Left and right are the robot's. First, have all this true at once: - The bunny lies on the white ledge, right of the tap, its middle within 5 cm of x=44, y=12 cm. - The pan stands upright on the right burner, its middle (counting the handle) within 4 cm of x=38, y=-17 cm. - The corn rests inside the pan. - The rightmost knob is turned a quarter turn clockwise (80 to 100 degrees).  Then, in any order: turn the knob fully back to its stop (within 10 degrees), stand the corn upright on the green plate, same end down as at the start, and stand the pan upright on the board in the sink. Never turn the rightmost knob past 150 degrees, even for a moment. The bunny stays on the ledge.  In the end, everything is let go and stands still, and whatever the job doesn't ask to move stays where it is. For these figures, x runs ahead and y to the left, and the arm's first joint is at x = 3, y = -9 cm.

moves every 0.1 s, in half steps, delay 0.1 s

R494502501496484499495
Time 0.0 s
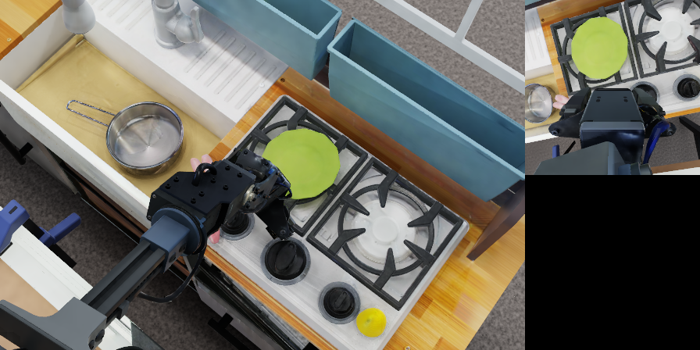C568 R504675311517596524439491579056

R485498507496470499495
R483500505494464501500
R481502505492464501500
R479502508492466501500
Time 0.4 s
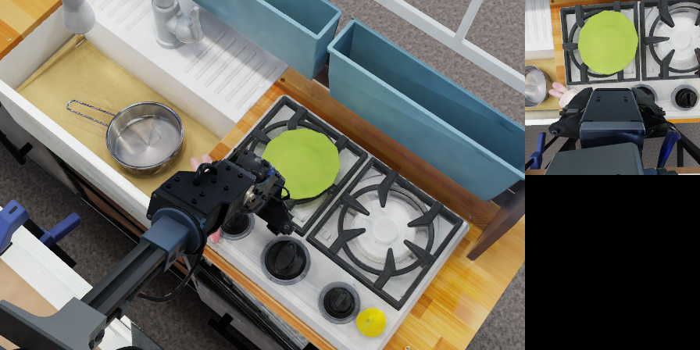C568 R503675311514596522424496564052

R477502508492464501500
R479502508492464501500
R479500510492466501500
R479502510492464501500
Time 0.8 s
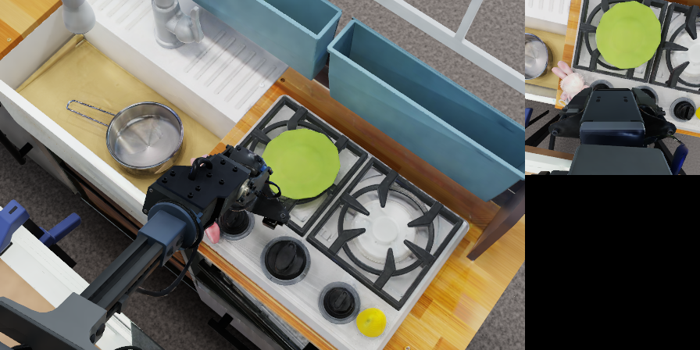C568 R499676311509598518409501542052

R479502508492464501500
R479502508492464501500
R479502510492464503500
R479502510492464503500
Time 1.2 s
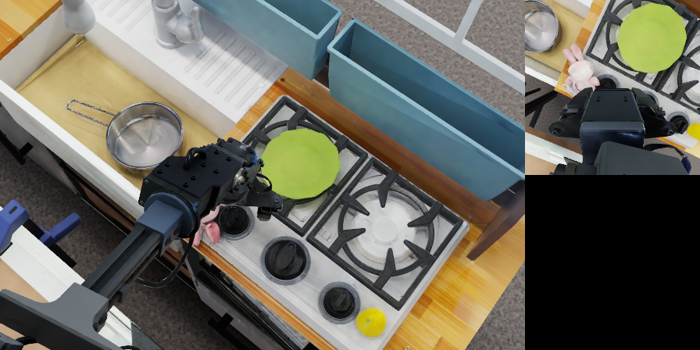C568 R496676312506599513401504516052

R479502508492464501500
R479502508492464501500
R479500510494464501500
R479502508492464499500
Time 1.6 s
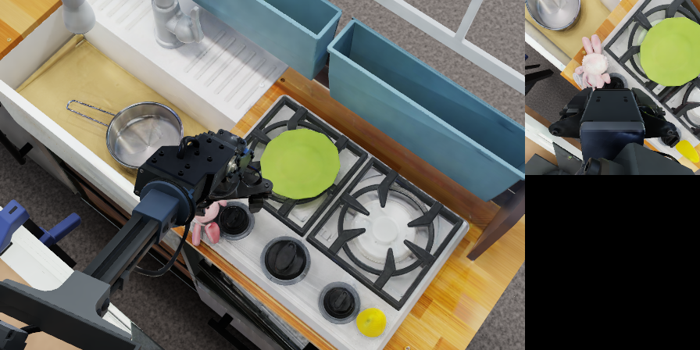C568 R493677312502600508401503489052

R479502508492464499500
R481502507492464499500
R483502507492466501500
R487502504494476501500
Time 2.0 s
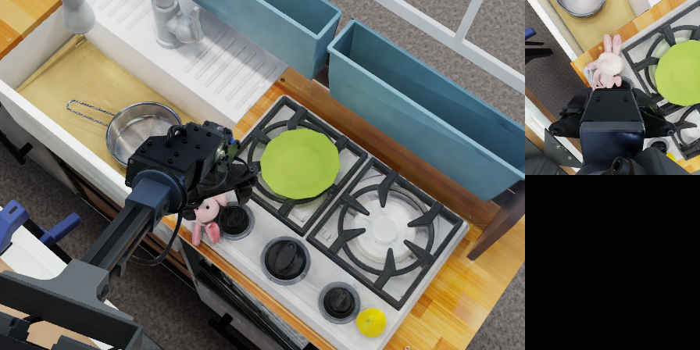C568 R490678313501600503407502464052

R487502504494478501500
R485500507494470499500
R485500507496476499500
R491500506498490500500
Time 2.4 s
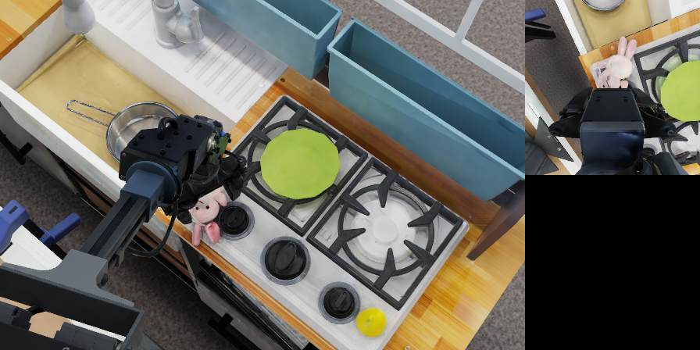C568 R487678314502600499415501448052

R495498505
R497498505
R497498505
R497498505
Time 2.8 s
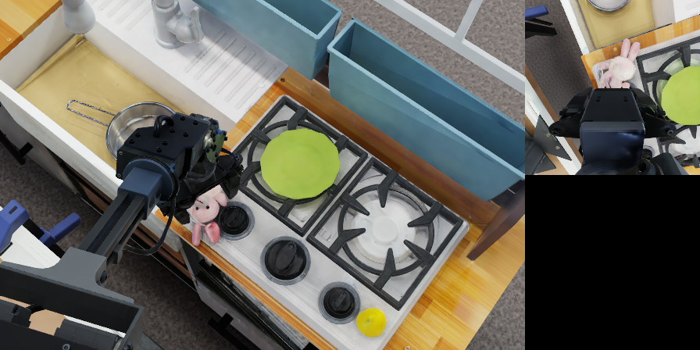C568 R487678314502600498416500446052

hold
hold
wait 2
R496520501500512500500
R494540499500526500500
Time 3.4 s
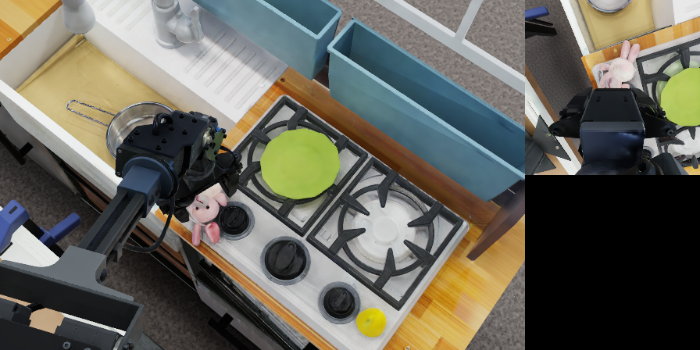C568 R487678314502600498416500446052

R496544499500518500500
R499542496
R500524498500500500460
R499510496498500500460
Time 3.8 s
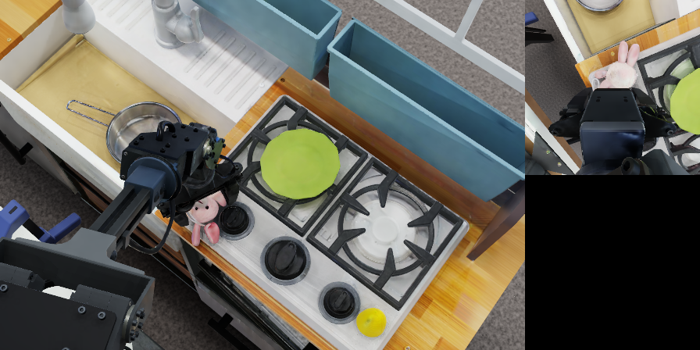C568 R486685315502600498412501453045

R500502498500502500461
R500502498500502500464
R500502498500502500464
R500502498500500500464
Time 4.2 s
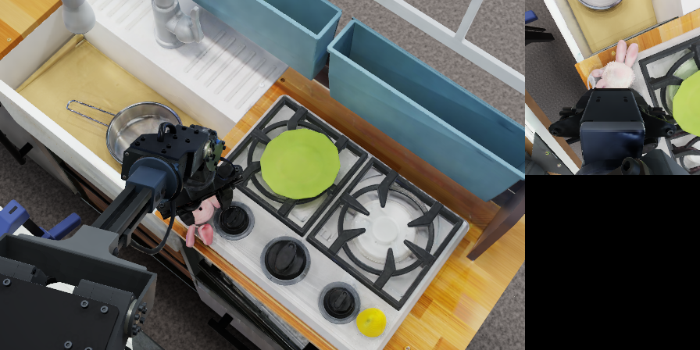C568 R486686314502600497412500453036

R498480500
R499460504
R499452508
R500448514506502499490
R500466510
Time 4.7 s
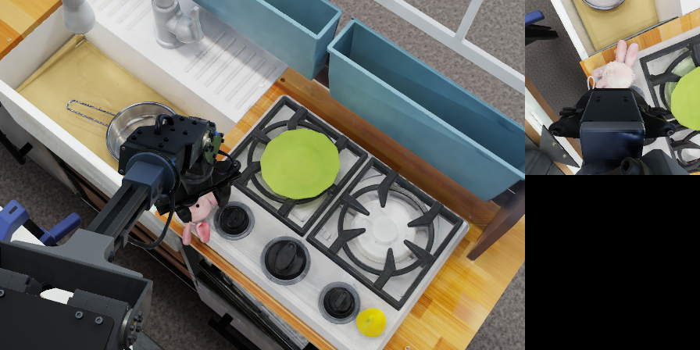C568 R486682314501600494412498453036

R501482506
R501490504
R500492502
R501490504
R501490504
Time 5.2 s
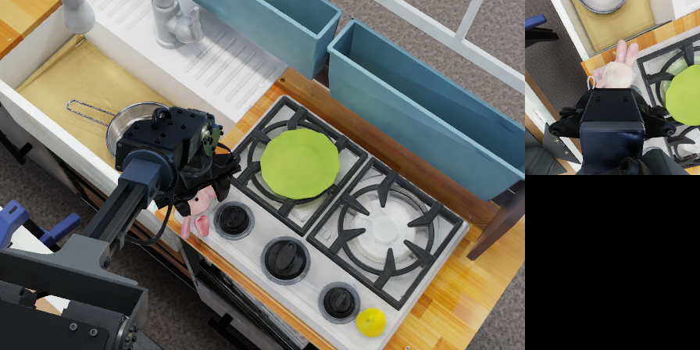C568 R486679315501600495412498453036

R500494502
hold
hold
hold
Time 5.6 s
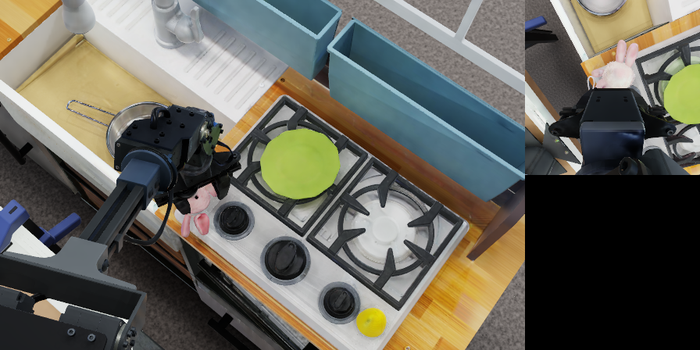C568 R486679315501600496411499453036

hold
R505500517502514500490
R508504535502528500490
R511506543502534500490
R511514541500534502490
R511514541500534502490
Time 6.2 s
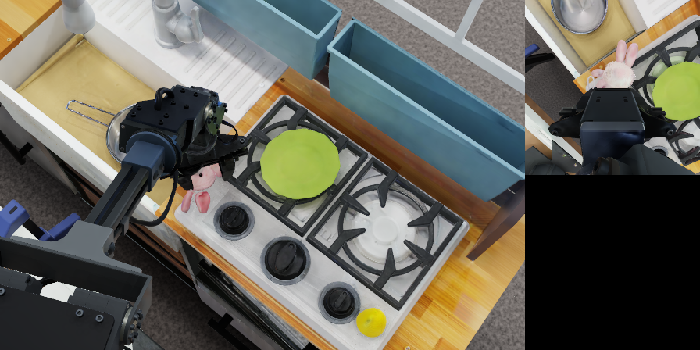C568 R487677322502600501404502473036

R511514543500534502490
R511514543500534502490
R511514541500534500490
R510516539500536500490
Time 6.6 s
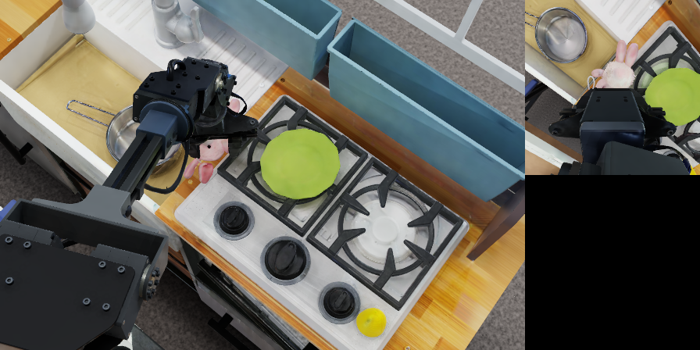C568 R490678331502600503400502498036

R509516541500534502490
R509516539500532502490
R509518541500534502490
R505524552498522500490
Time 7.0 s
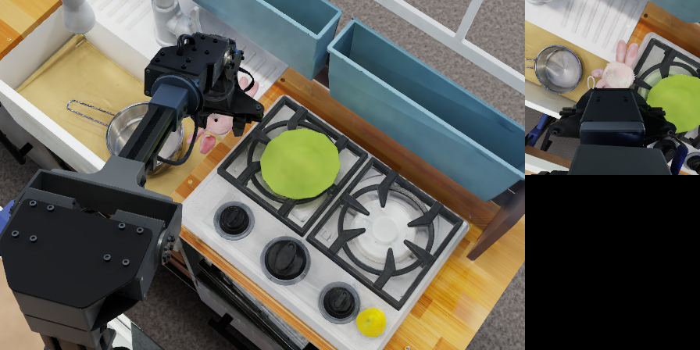C568 R491679340501600506403500525036

R502528561496508501490
R501526542
R502526534
R500526535
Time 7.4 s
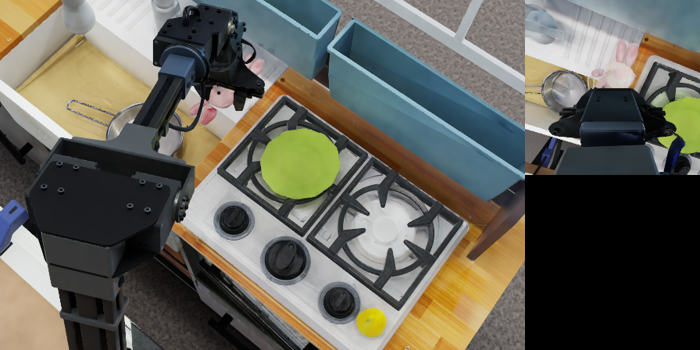C568 R492682350501600506405499531036

R497528533
R498526527
R501522520
R502518510
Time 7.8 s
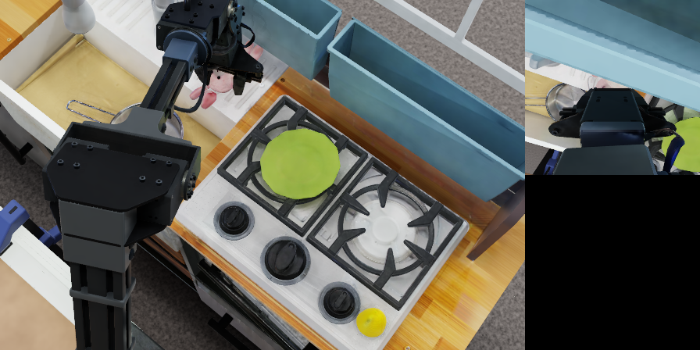C568 R491684356501600506405499531036

R501522504
R501524504
R501526504
R503524504
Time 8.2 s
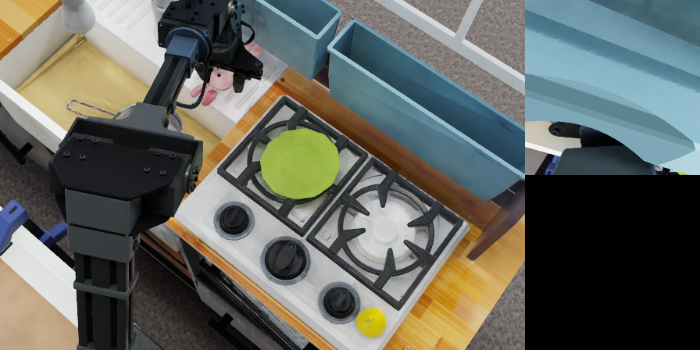C568 R491686358501600505405499531036

R503524504
R502522502
R502518500498500498520
R502512502500500498520
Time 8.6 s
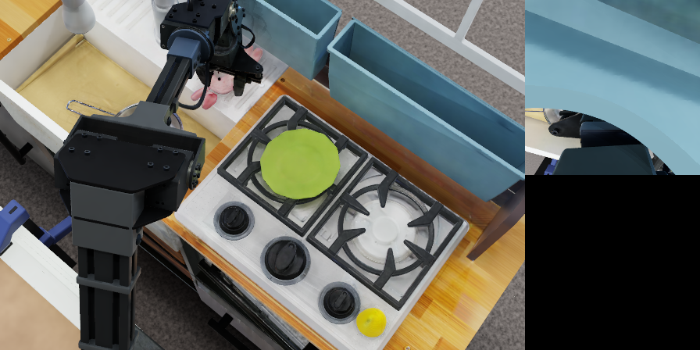C568 R491689358501600503405500531037

R500510502500500498517
R502510500
R502510500
R502510500
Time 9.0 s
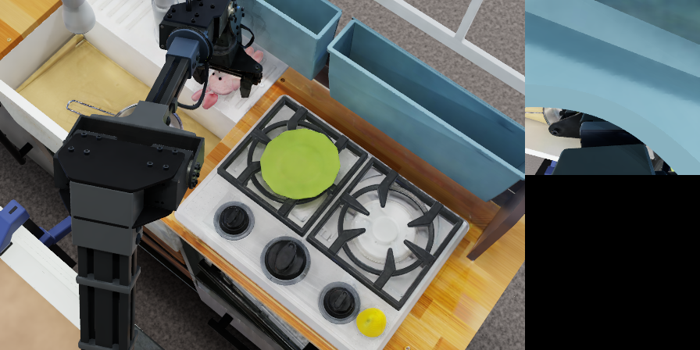C568 R491689358501600504405500532054

R502508500
R500504500
hold
hold
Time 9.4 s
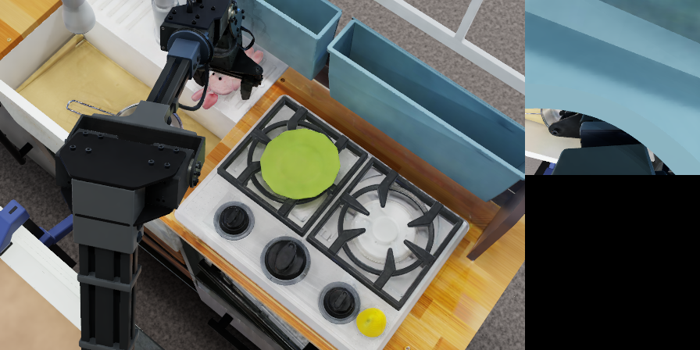C568 R491690358501600503405500531054

hold
R500466498498510500500
R497432496496522501500
R476430480496530501471
R458440464498534500471
R445470450496528501482
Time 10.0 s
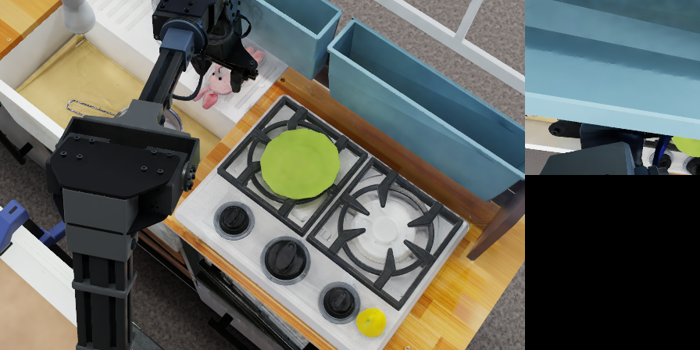C568 R489682356502600500413501549036

R446498446496522501500
R448508444496520501500
R465504461498514500500
R466508465498516500500
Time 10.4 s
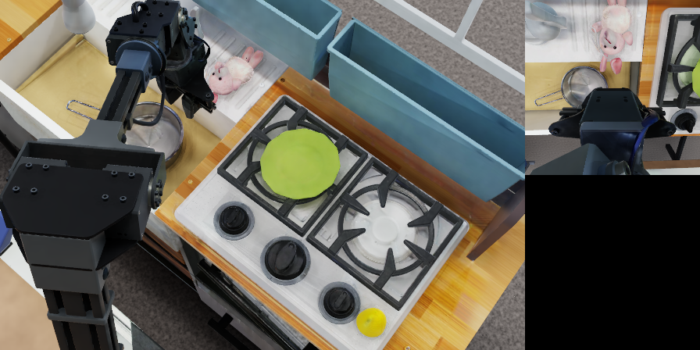C568 R478682346501600495422504563026

R461520458498524500500
R453524451496522501500
R466536463496522501500
R480544477496522501500
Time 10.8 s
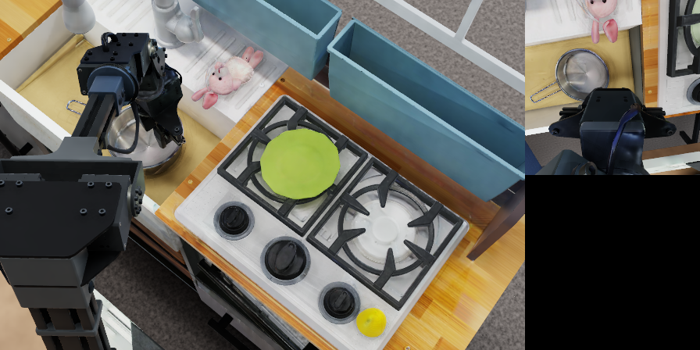C568 R470687338501600493434506575026

R487544484496518501500
R489540486496514503500
R492530487494508503500
R495524493496508501500
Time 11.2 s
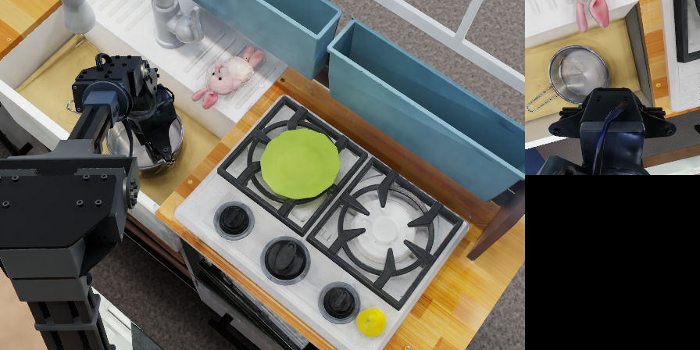C568 R468693336501600493443506582026

R497524496498508500500
R497522494496506503500
R499520494496506503500
R499518494496506501500
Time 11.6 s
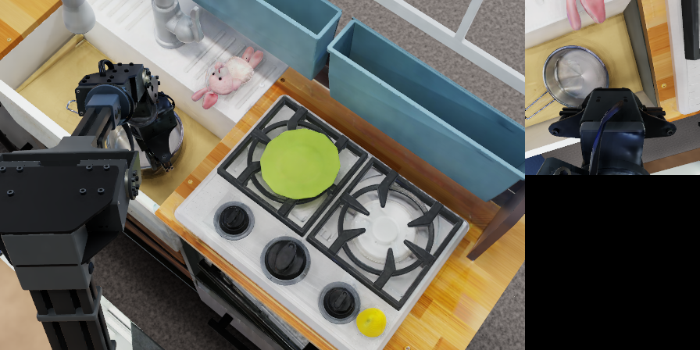C568 R468697336500600492446506584026

R499518494496508501500
R499518496498506502500
R500516498498504502500
R499510494
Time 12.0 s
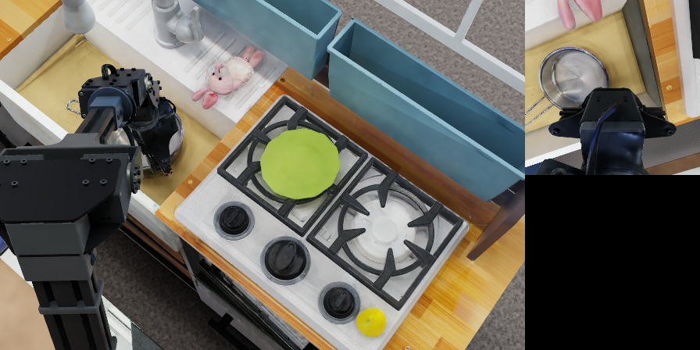C568 R467700336500600492449507585026

R499504496
hold
hold
hold
hold
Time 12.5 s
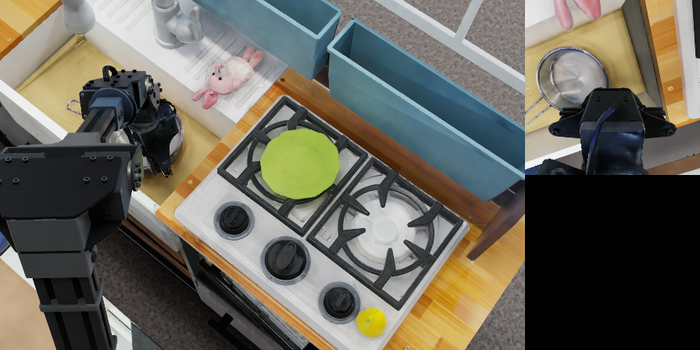C568 R467701336499600491449507586026

hold
hold
R504520501
R507540503
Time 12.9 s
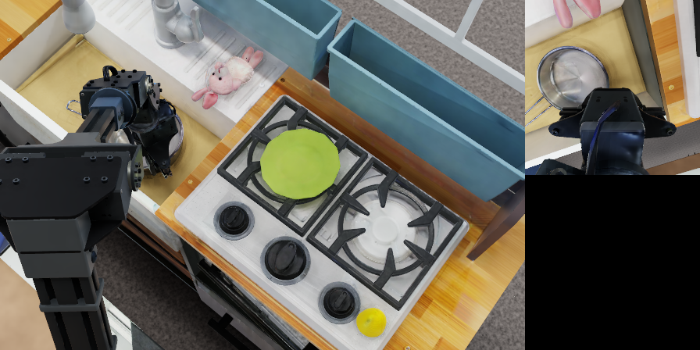C568 R467701336499600491449507586026

R505544503
R502538502
R503532506
R504536499
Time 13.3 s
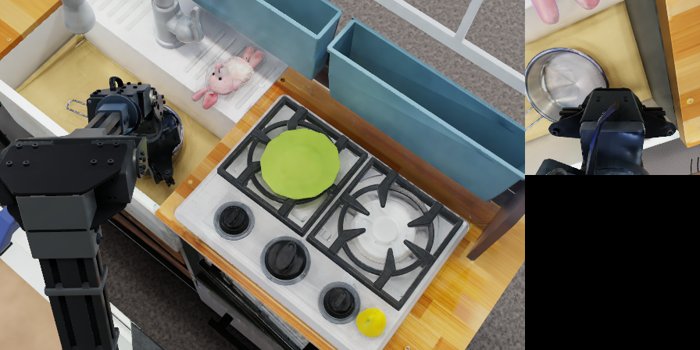C568 R467709335499599490449508586026

R504518501502500500474
R503504504502500500474
R502500502500500500487
R502502500500500500493
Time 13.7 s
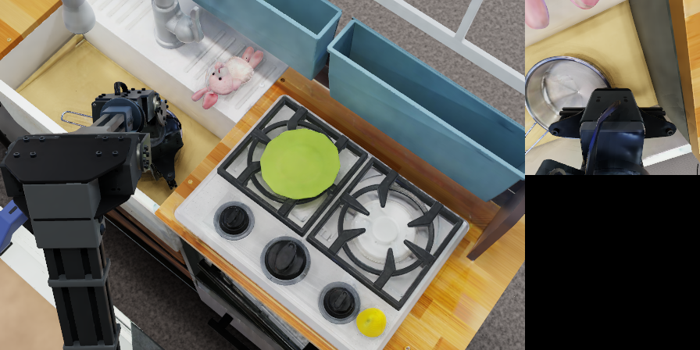C568 R467712336499600492450506587008

R502500500500500500493
R500502498498498500493
R500468502
R499434506
R499424508
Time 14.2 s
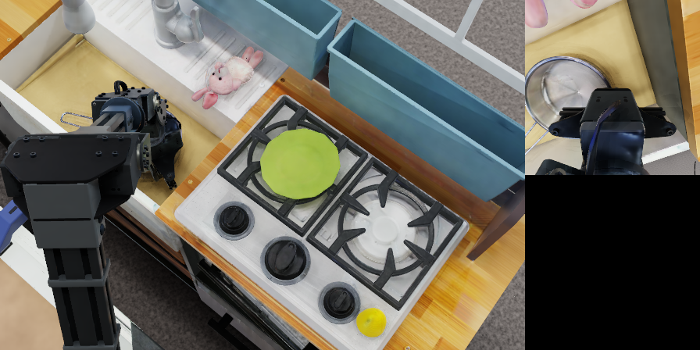C568 R467711335499599488450510586008

R501418516508500499493
R500446514508500499493
R502472512506500499493
R501486508
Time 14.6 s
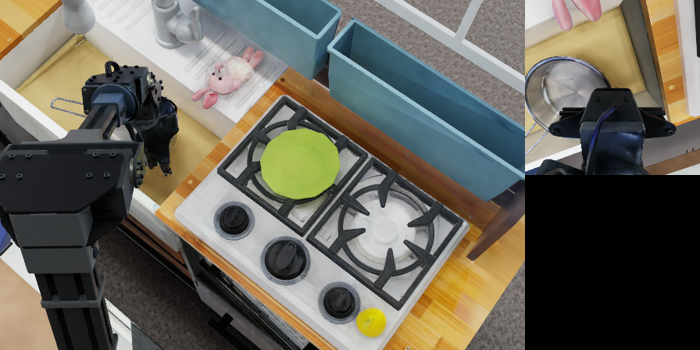C568 R467701336498599488450509586008

R501488508
R501488508
R501488506
R501490506
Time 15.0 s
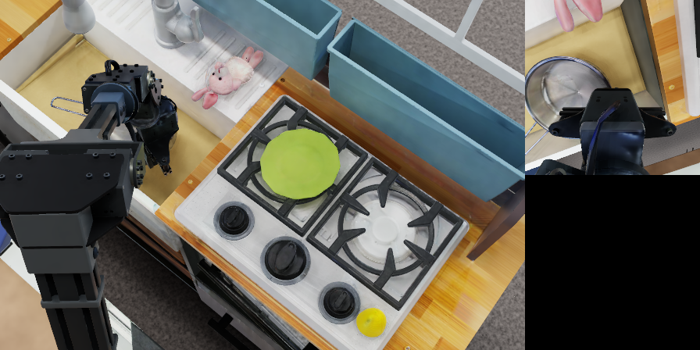C568 R467700336498599488450509586008

R501492504
R500496502
hold
hold
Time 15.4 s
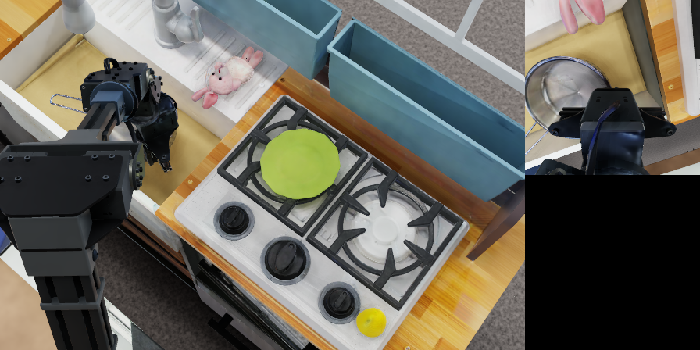C568 R467699337499599489450509586008

hold
R502470498
R504438497
R506404499
R511390494
R539404481504506499493
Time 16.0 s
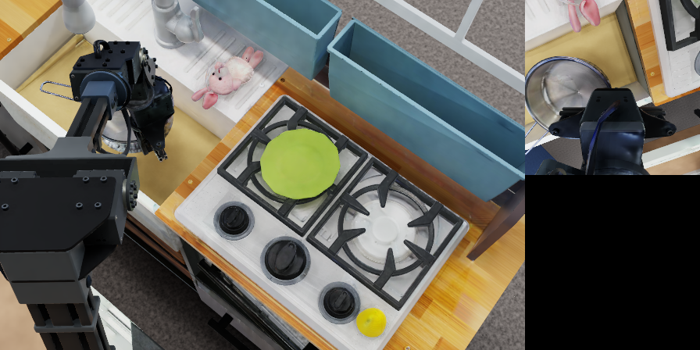C568 R467686335499599488450510586008

R569426466504514499493
R581464460502518500493
R572492460502516500493
R564504461502514500493
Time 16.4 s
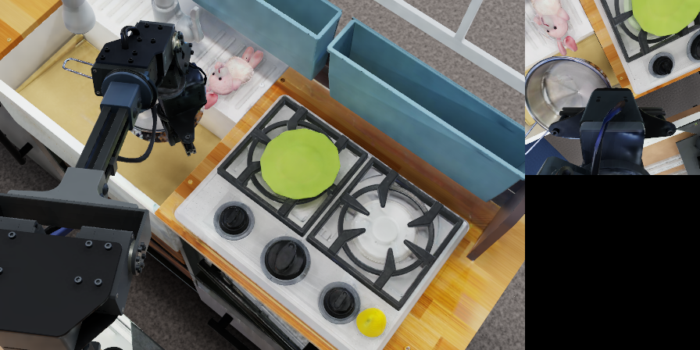C568 R480673330498600490457508590008

R542502475502510500493
R545500478502510500493
R556504470502512500493
R569504462502518500493
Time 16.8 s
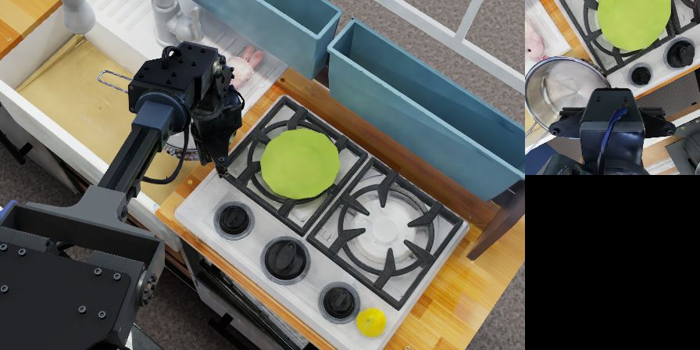C568 R489673324497600491464508593008

R547504476502512500493
R545502476502510500493
R554504469502512500493
R567502463504516499493
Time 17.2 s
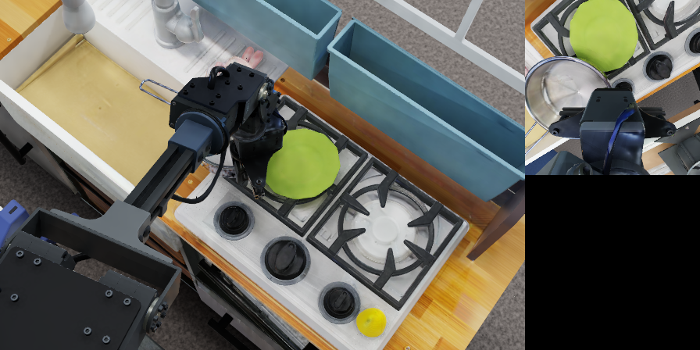C568 R499673319497600492471507596008

R544504474502512500493
R543504477502510500493
R556504470502512500493
R569504462504516501493
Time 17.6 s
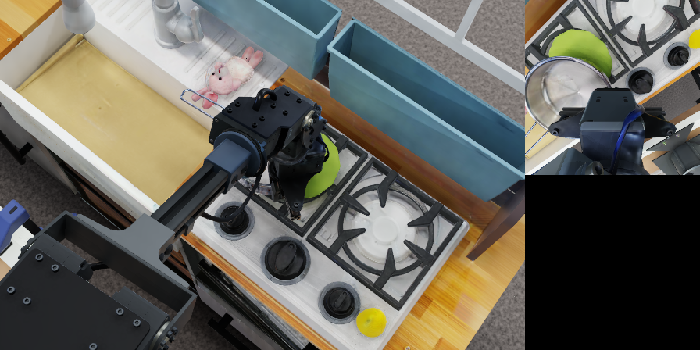C568 R509673313497600493479506598008

R546506474502512502493
R545506478502512500493
R554506473502514500493
R567506465502516502493
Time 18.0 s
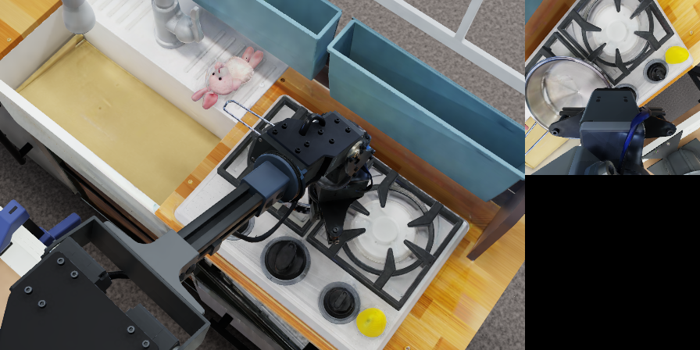C568 R520671307498600496487504599008

R547510476500512502493
R543510479502512502493
R552510473502514502493
R561510466502516502493
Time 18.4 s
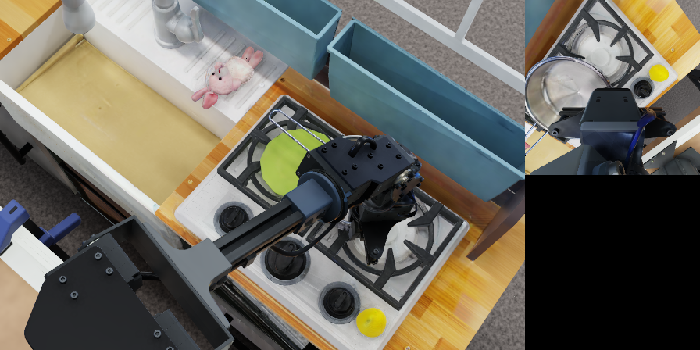C568 R530671302499600497495503600008

R544510474503512504493
R530524485503508504493
R522534488501506504493
R518536489501506504493
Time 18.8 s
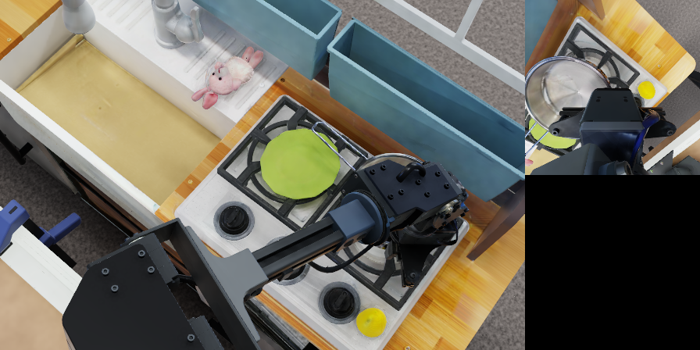C568 R538673297498600498502502600008

R517528493
R510524498
R504526499
R500526500
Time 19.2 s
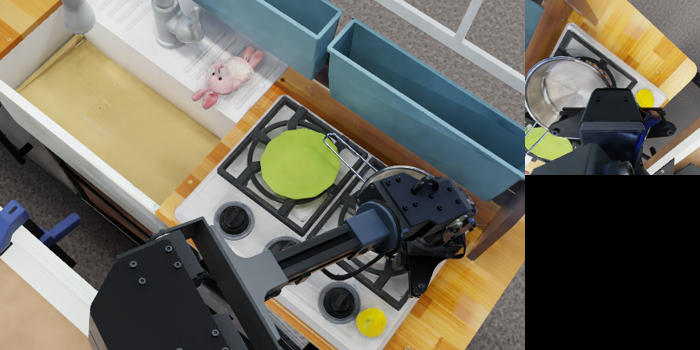C568 R541677296498600499503502600008

R500526500
R498528498
R498528498
R498522498
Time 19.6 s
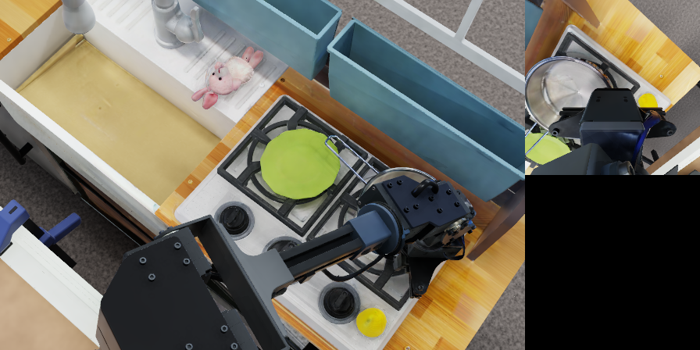C568 R542680296499600499503501600008

R498516498500502502519
R498512498500502502519
R498512498501502504514
R498512498
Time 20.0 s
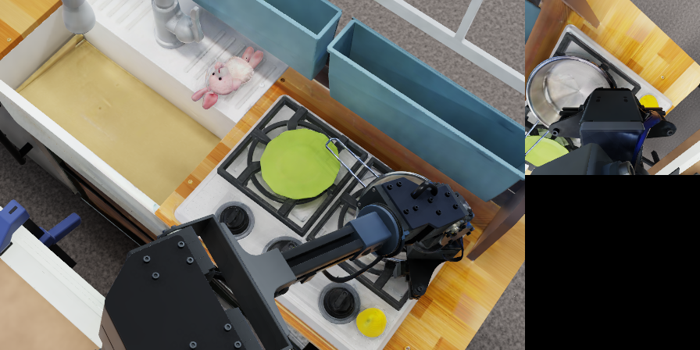C568 R542681296499600499503501600024

R497512496
R497510496
R500508498
R500504500
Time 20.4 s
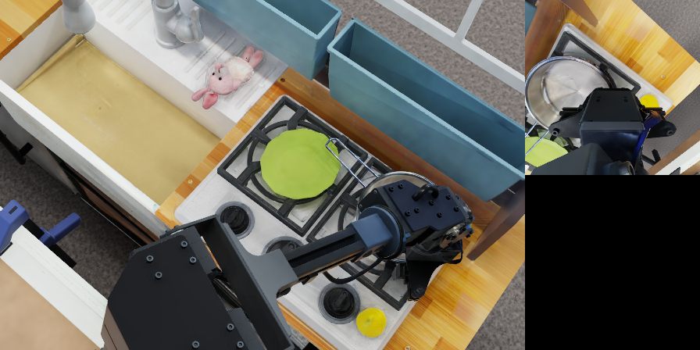C568 R542682296498600499504501600025

hold
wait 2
R500484500500484500500
R500466502500470498500
R500456500500466498500
